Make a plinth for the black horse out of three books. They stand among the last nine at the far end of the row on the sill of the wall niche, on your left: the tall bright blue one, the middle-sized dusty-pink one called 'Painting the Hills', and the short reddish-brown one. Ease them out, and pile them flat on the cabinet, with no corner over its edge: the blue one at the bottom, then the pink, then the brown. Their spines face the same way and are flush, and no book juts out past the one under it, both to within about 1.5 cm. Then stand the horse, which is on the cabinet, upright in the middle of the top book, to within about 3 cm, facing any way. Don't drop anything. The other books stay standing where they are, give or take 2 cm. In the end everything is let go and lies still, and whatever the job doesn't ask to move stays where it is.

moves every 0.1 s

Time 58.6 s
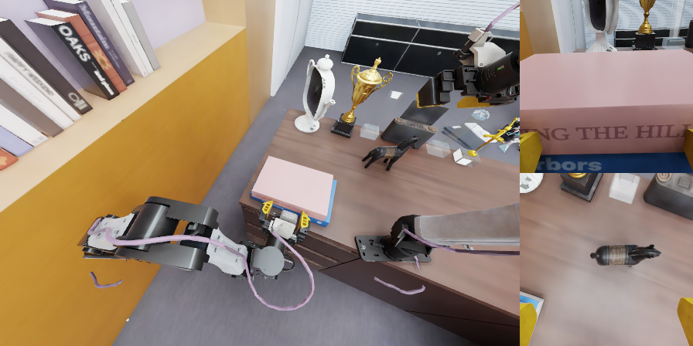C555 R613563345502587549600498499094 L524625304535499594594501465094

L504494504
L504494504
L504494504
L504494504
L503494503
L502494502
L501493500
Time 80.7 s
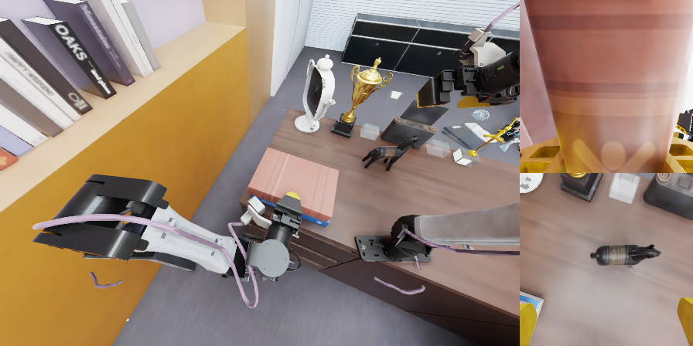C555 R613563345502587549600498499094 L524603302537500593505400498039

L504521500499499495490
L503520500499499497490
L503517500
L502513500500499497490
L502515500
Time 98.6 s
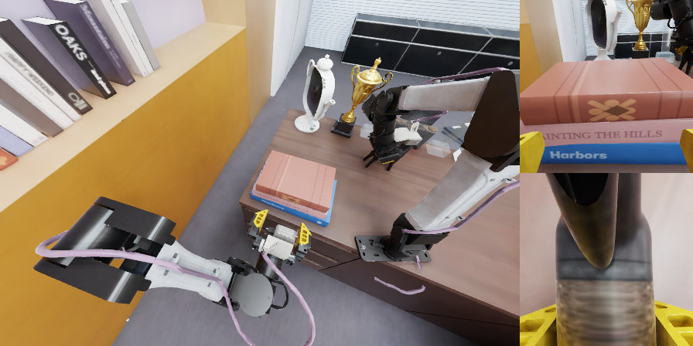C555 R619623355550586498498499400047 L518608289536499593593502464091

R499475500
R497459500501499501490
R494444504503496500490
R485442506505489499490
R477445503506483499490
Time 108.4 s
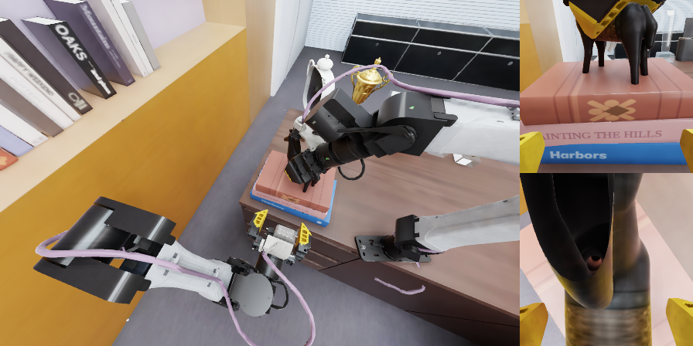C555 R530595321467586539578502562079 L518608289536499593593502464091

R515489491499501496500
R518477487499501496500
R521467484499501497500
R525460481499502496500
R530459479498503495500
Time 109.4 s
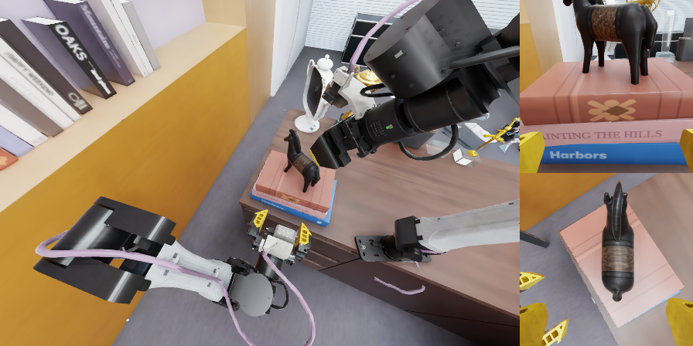C555 R537564310461583540577505564079 L518608289536499593593502464091

R523506493497504489500
R519510496497503490500
R515509497498503492500
R512508498498502493500
R511507498498502494500
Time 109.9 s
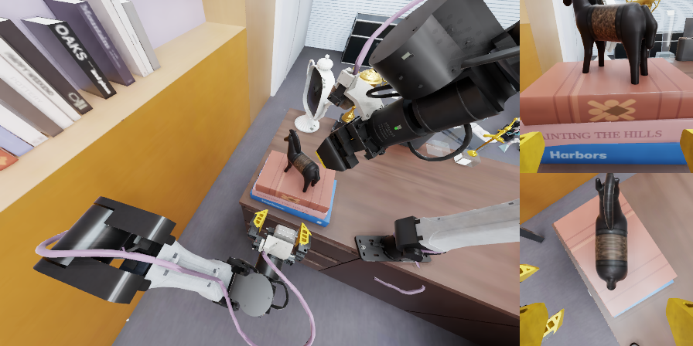C555 R539565309465585540577503563079 L518608289536499593593502464091

R511507498498502494500
R511507498498502494500
R511507498498502494500
R511507498498502494500
R511507498498502494500
R510506498498502494500
R507505499499502495500
R504503500499501497500
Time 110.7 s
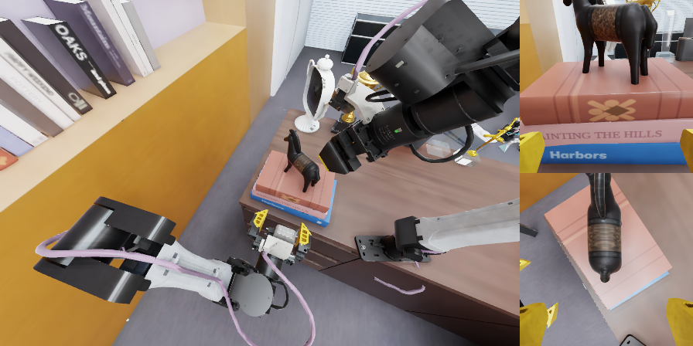C555 R541566308470587539578500562079 L518608289536499593593502464091

R502500500
hold
hold
hold
hold
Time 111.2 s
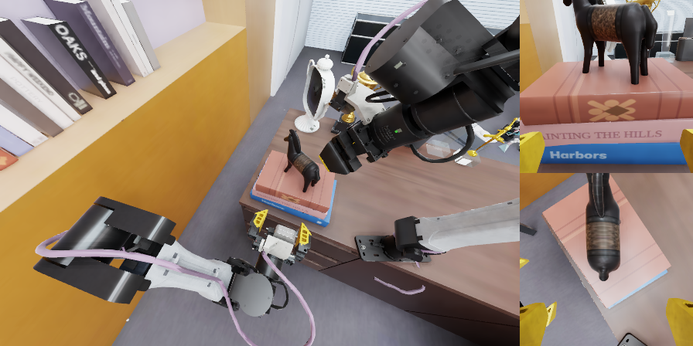C555 R542566308470587538579500562079 L518608289536499593593502464091

hold
hold
hold
hold
hold
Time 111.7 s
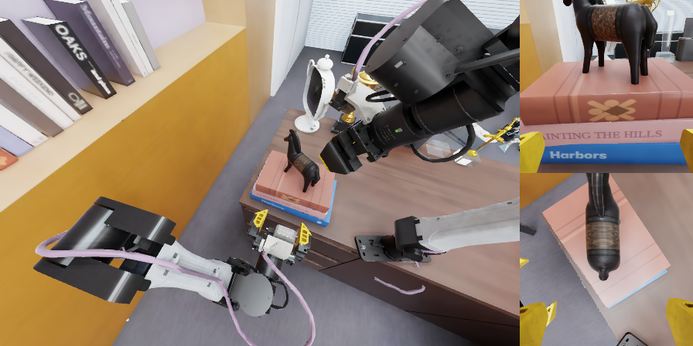C555 R542566308470587538579500562079 L518608289536499593593502464091

hold
hold
hold
hold
hold
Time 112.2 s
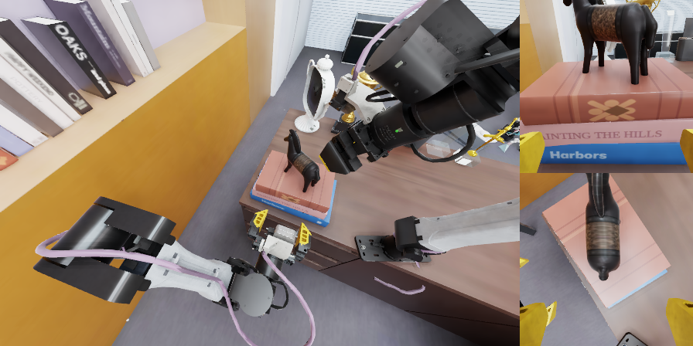C555 R542566308470587538579500562079 L518608289536499593593502464091

hold
hold
hold
hold
hold
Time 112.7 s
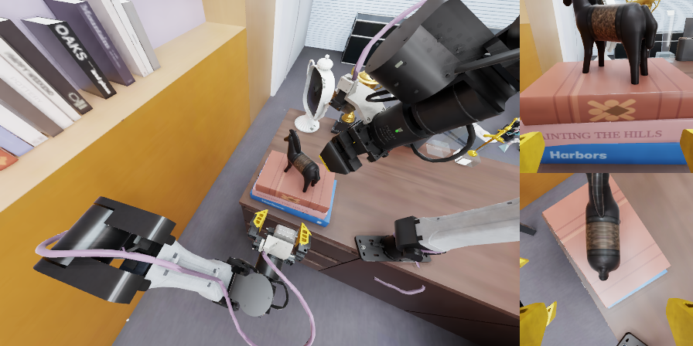C555 R542566308470587538579500562079 L518608289536499593593502464091

done
